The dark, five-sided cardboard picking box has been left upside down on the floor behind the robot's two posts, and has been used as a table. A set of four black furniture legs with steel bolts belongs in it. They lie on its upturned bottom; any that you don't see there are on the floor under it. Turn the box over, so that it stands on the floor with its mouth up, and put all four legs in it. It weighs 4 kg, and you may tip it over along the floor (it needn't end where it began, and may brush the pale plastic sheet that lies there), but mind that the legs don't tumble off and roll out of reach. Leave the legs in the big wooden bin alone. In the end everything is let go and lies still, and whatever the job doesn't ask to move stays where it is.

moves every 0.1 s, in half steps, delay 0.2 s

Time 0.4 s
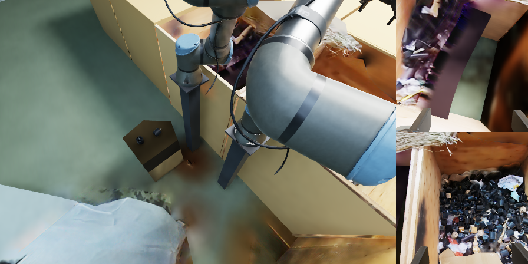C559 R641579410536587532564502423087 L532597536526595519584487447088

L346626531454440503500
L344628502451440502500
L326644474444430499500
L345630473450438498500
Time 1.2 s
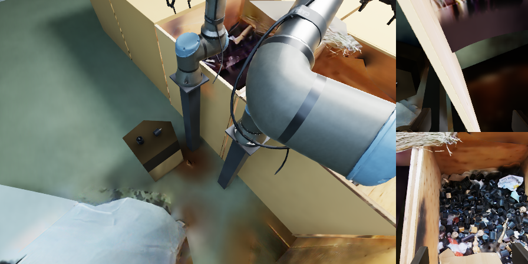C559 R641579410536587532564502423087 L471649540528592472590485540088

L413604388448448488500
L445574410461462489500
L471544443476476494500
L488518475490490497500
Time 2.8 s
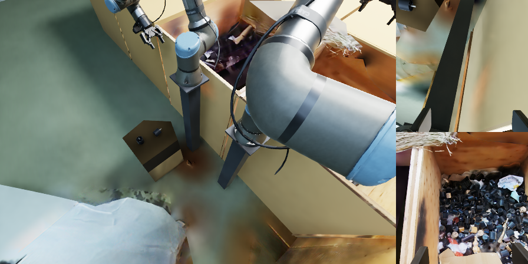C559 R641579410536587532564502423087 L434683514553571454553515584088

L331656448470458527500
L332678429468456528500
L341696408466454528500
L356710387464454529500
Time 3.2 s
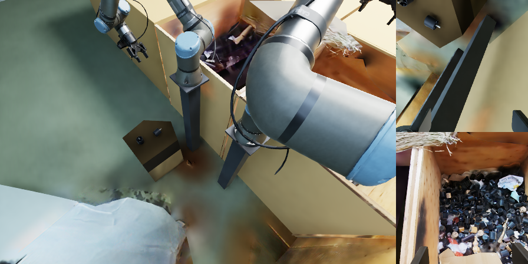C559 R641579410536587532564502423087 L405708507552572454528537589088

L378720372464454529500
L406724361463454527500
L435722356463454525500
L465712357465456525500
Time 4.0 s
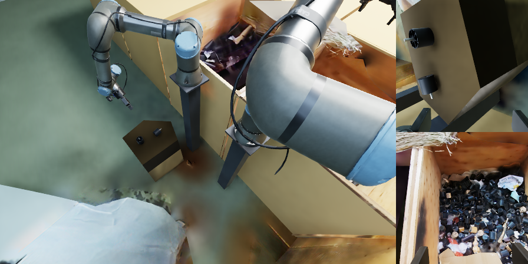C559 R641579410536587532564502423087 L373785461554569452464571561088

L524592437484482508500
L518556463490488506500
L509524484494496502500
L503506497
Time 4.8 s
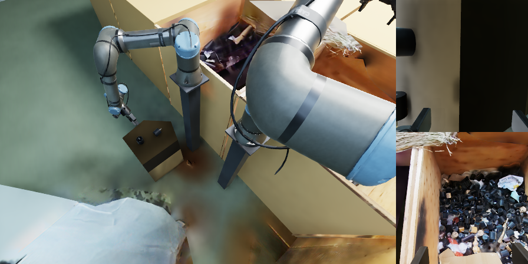C559 R641579410536587532564502423087 L378808445557567451450575544088

R495500510500496500500
R480500542498486501500
R455498589496468501500
R425498631494454502500
R393498658492442501500
R360498669490434502500
R332498669489428500500
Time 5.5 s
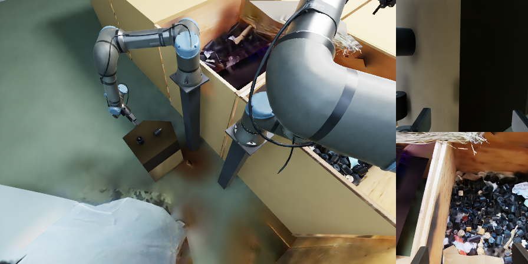C559 R631579427528589537578501438087 L378808445557567451450575544088

R311502652489426500500
R296504632491428499500
R300504603491434499500
R319502576493444498500
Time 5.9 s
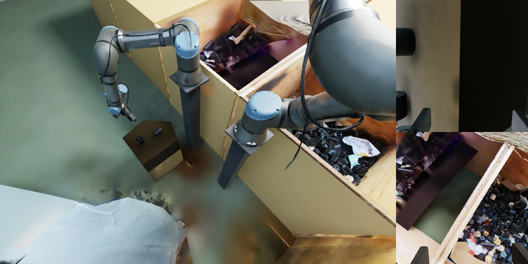C559 R601579456511591540597498478087 L378808445557567451450575544088

R355502551495456498500
R406502529497472499500
R457500511497488499500
R490498502
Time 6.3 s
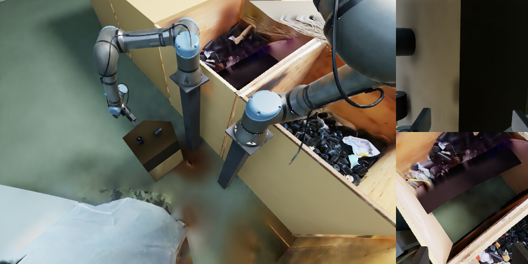C559 R570580470499593537599497511087 L378808445557567451450575544088

hold
hold
hold
R489504504500496500500
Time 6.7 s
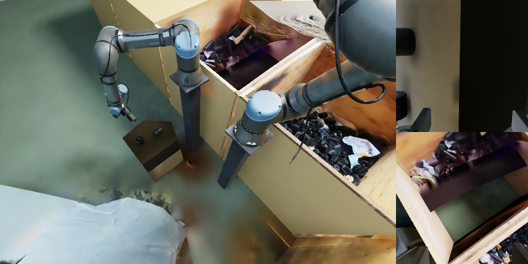C559 R567580470498593536599497514087 L378808445557567451450575544088

R462512517497488499500
R418526532494472496500
R371542543491458493500
R328556544489444489500
R289570536489434487500
R256584519488426485500
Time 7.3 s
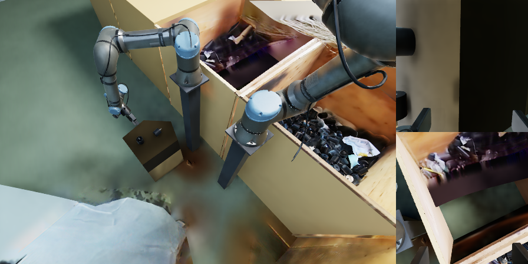C559 R551585476494595532594495533087 L378808445557567451450575544088

R229598493487418484500
R211608459487414484500
R311572463492444490500
R312576439493444488500
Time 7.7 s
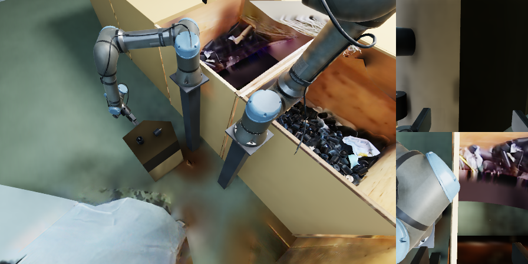C559 R506601478491597520568491573087 L378808445557567451450575544088

R294590407492434486500
R315580414493442488500
R334582396493444488500
R329592367493438488500
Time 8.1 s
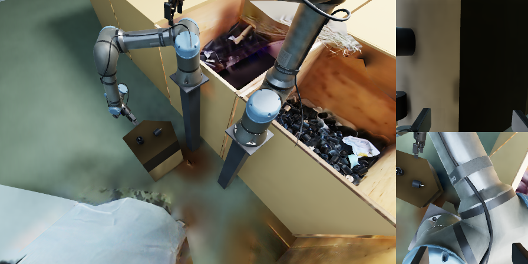C559 R468617465493599512532491594087 L378808445557567451450575544088

R350582381496446489500
R377576379496450489500
R382582364496450489500
R359606317494434485500
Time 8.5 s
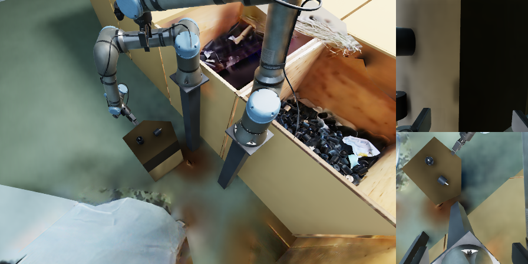C559 R441631445497600506499494600087 L378808445557567451450575544088

R396588341496448489500
R427566376498460490500
R459540424498476494500
R482518466499490498500
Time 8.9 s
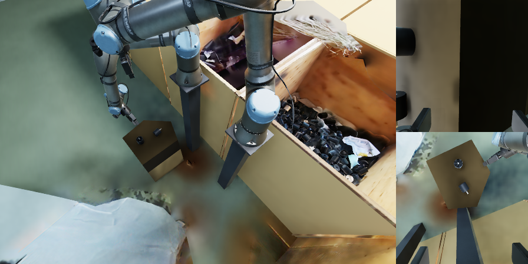C559 R420648417504600504465498594087 L378808445557567451450575544088

R496504491
hold
hold
hold
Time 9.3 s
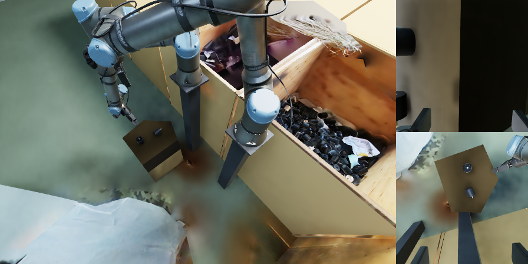C559 R417651410505600503458499591087 L378808445557567451450575544088

hold
R494510502500498500500
R480542508500496500500
R459588516500490500500
R441638525500486500500
R435680530500482500500
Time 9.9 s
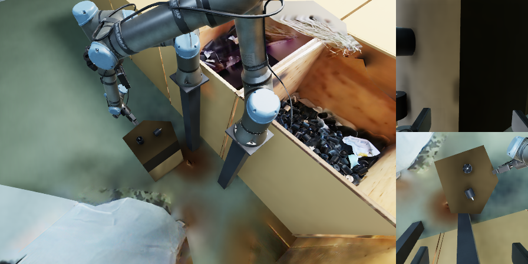C559 R415656411505600503456499590087 L378808445557567451450575544088

R440718534499480498500
R454748535501478497500
R472772539501478497500
R495782536500476500500
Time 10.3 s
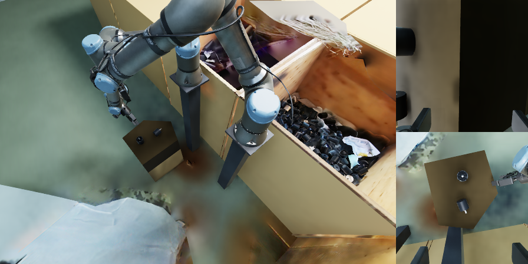C559 R404689416505600504446499584087 L378808445557567451450575544088

R521784532500476500500
R544772525499476498500
R562752521501478497500
R571720517499482498500
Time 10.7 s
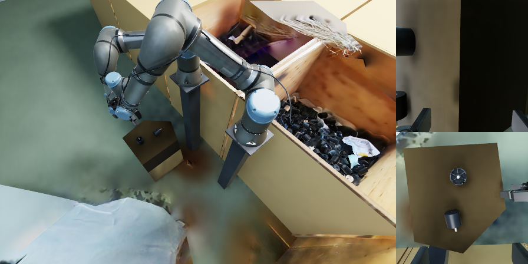C559 R403740422504600505434499575087 L378808445557567451450575544088

R573680512500484500500
R563636507499488498500
R542584503500492500500
R518538502
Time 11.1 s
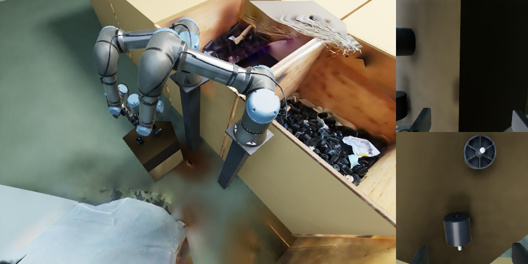C559 R416778424505600505426500567087 L378808445557567451450575544088

R505510502
R504502500
R503502501
hold
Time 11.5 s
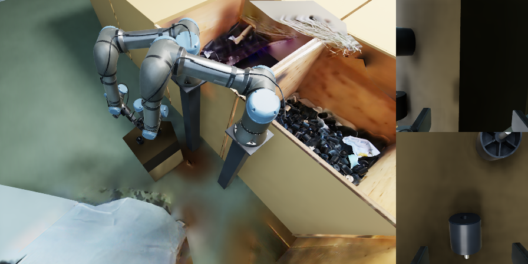C559 R419785425504600506424500566087 L378808445557567451450575544088

hold
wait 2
R503510501499500498489
R505522502499498498489
R506530504499498498489
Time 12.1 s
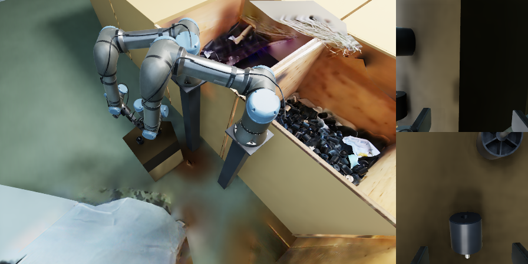C559 R420786425505600506424500566087 L378808445557567451450575544088

R505530502
R503528503
R503528501
R501530502
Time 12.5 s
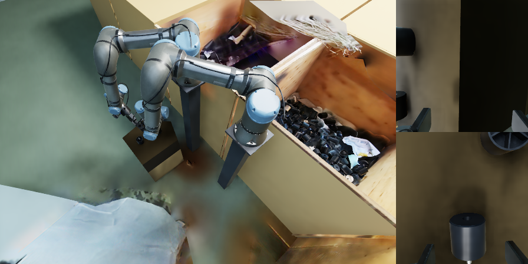C559 R421791425506600505424501565076 L378808445557567451450575544088

R499530503
R499530503
R501528502
R500522500
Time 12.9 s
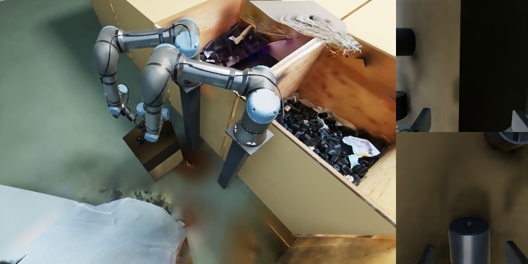C559 R421796426506600505424501565076 L378808445557567451450575544088

R500516500
R498510501
R500506500
hold
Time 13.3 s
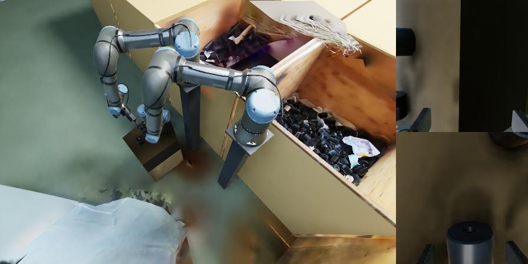C559 R421800426506600505424501565076 L378808445557567451450575544088

hold
R500500500500498500460
R500500500500498500460
R500500500500500500460
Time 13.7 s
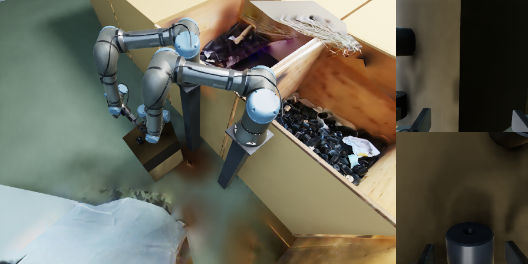C559 R421800426506600505424501565076 L378808445557567451450575544088

R500500500500500500460
R500500500500500500460
R500494500501500502460
R494496500501500502460
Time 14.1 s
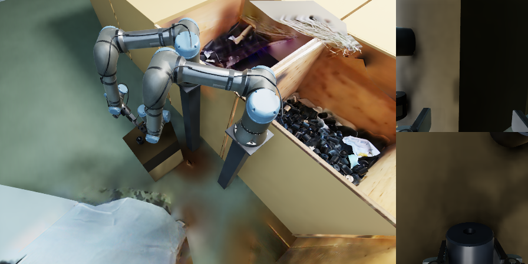C559 R422800426506600505424501565046 L378808445557567451450575544088

R502494499
R494494500
R496496500
R494496500
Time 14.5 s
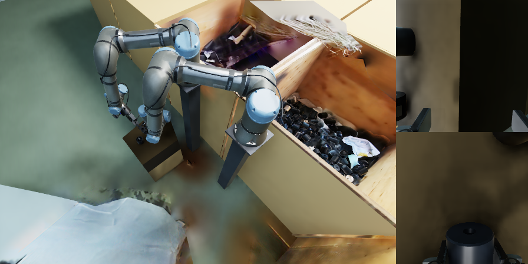C559 R422800426506600505424501565046 L378808445557567451450575544088

R493482498
R493468498
R500438496
R509418494500498500490
R528408489499494498490
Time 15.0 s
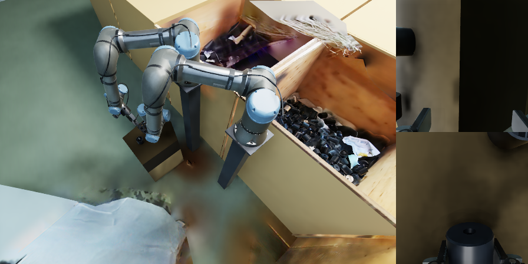C559 R422796426505600505424501565046 L378808445557567451450575544088

R544414487499490496490
R554418483499490496490
R554418483499490496490
R532448488499494498490
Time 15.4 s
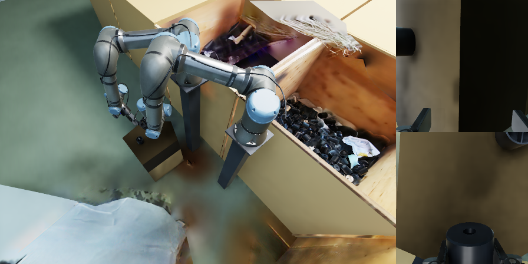C559 R427781424507600505421502562046 L378808445557567451450575544088

R511478496
hold
hold
hold
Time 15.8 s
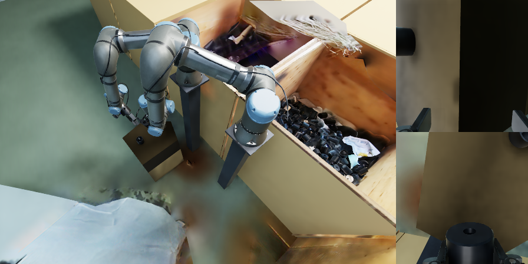C559 R433773422508600505419503559046 L378808445557567451450575544088

R505512479499496498490
R517540429498484490490
R542576361497468482490
R576604311496454474490
R609614296498448468490
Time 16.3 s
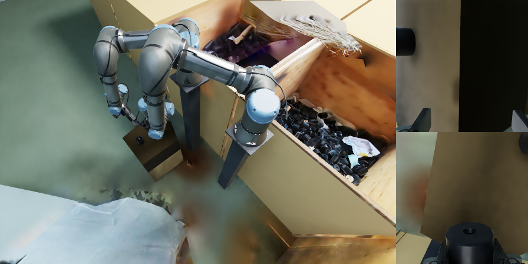C559 R434777415511599505416506554046 L378808445557567451450575544088

R632610310500446468490
R637594347503448469490
R623570391503456475490
R585544436504472483490
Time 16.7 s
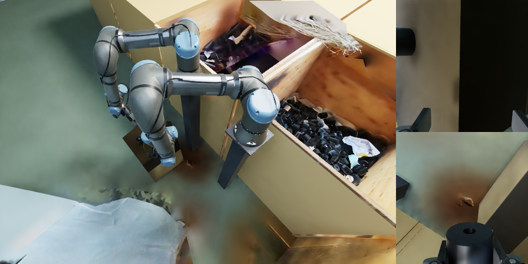C559 R453796380527596510406523525046 L378808445557567451450575544088

R544520474502488493490
R513506495
R504500500
hold
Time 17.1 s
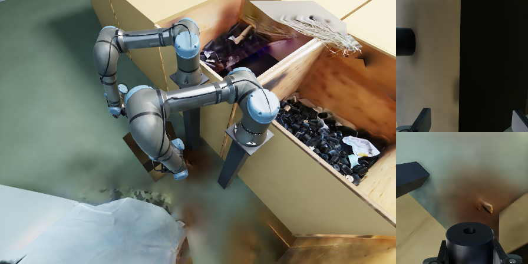C559 R466803369533593517406532510046 L378808445557567451450575544088

hold
hold
hold
R501510504
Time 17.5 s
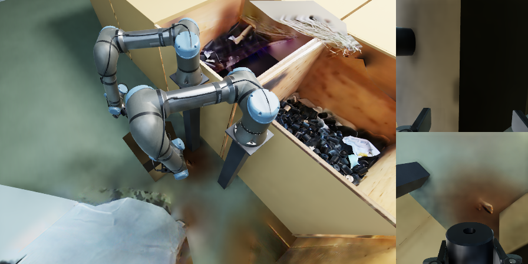C559 R467803369533593517406532510046 L378808445557567451450575544088

R500534511500502500490
R497568520498504501490
R498604533496508501490
R509634544496510501490
R522660556496512500490
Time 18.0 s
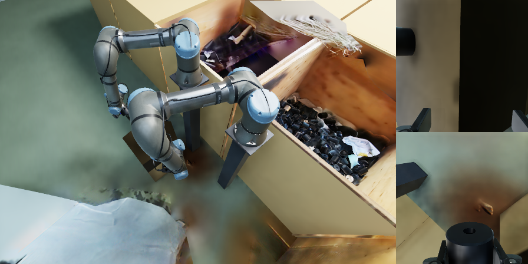C559 R467811371533593516406532512046 L378808445557567451450575544088

R540678564494512500490
R559688569494514502490
R583692568494514502490
R602688567494514502490
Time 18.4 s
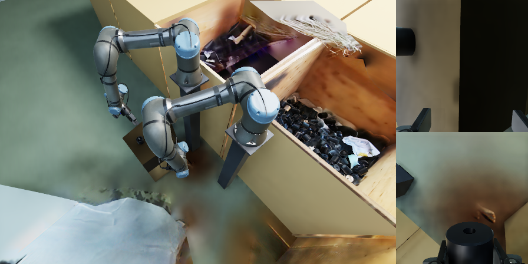C559 R471840381534594510407532518046 L378808445557567451450575544088

R622682564493514503490
R635666554495514504490
R644646542495514504490
R641624530495514504490
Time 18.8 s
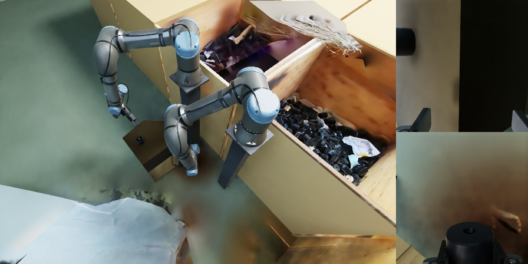C559 R491874393533594503408531525046 L378808445557567451450575544088

R631600521494512502490
R612578512496508501490
R588554506498506501490
R555532502
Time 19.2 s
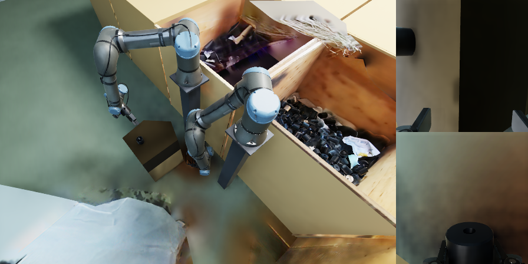C559 R516896398531595498410530531046 L378808445557567451450575544088

R522514502
R503504501
hold
hold
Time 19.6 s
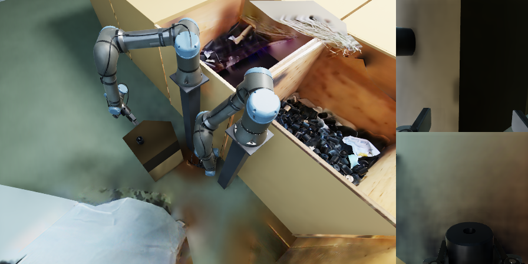C559 R525902399531595497410530533046 L378808445557567451450575544088

hold
R498510501
R498522501
R498530501
R500530500
R500524500
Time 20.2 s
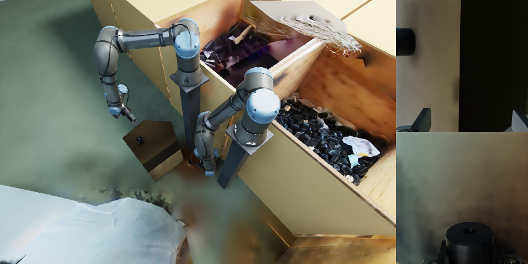C559 R525905399530595497410530533047 L378808445557567451450575544088

R500518500
R500512500
R498510501
R500504500501500502518
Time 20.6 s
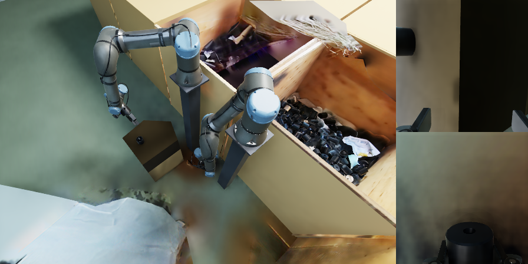C559 R525909399531595497410530533047 L378808445557567451450575544088

R500502500501500502518
R500500500500500500518
R494500500500500500515
hold
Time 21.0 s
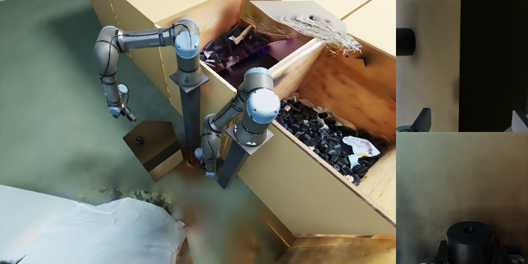C559 R525910399530595497410529533056 L378808445557567451450575544088

hold
R496500500
hold
hold
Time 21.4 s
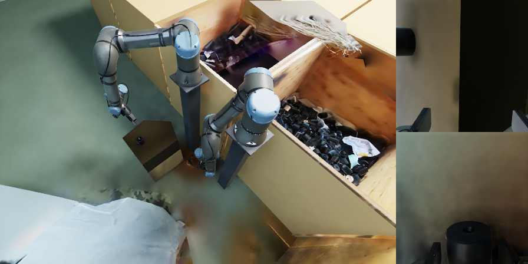C559 R525910399530595497410529533065 L378808445557567451450575544088

hold
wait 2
R494476500
R488454503
R478414504498498501512
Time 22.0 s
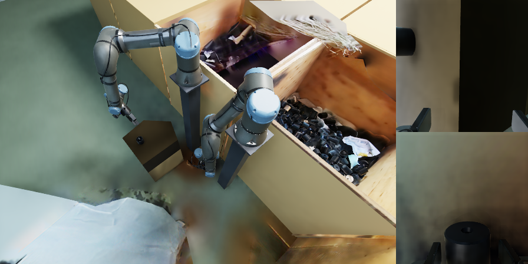C559 R525909399530595497410529533065 L378808445557567451450575544088

R470392505499494503512
R459376505497486503512
R448380505498480505500
R441384504498478505500
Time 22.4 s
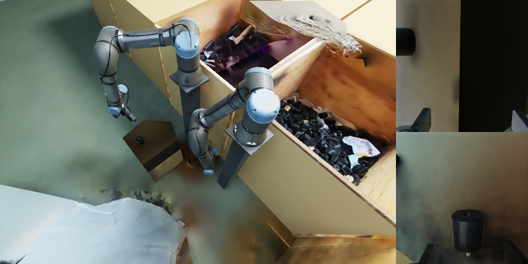C559 R521894399530595497409529531076 L378808445557567451450575544088

R441386502498478505500
R440386500497478503500
R441386498497478503500
R439384494498478505500
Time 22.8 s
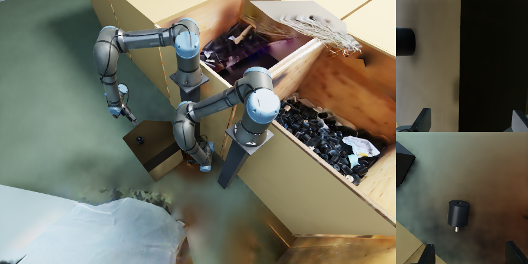C559 R510872400527596499405527518076 L378808445557567451450575544088

R439384492498478505500
R438384490498478505500
R439386487497478503500
R440386483498478505500
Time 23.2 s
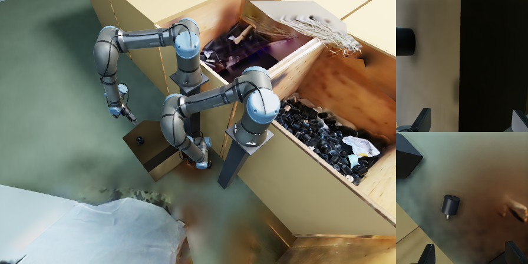C559 R500851399524597501403524504076 L378808445557567451450575544088

R439388481498478505500
R440386479498480505500
R441388476497480503500
R440386472497478503500
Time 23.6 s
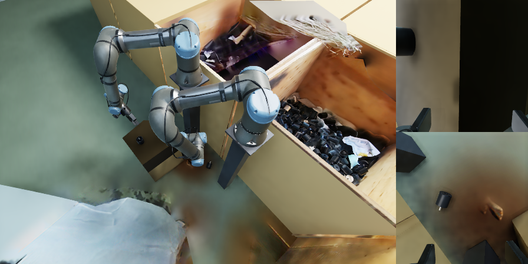C559 R489831396522598502403522491076 L378808445557567451450575544088

R441388470497478503500
R442388467497478503500
R444388466497480503500
R444390462497478503500
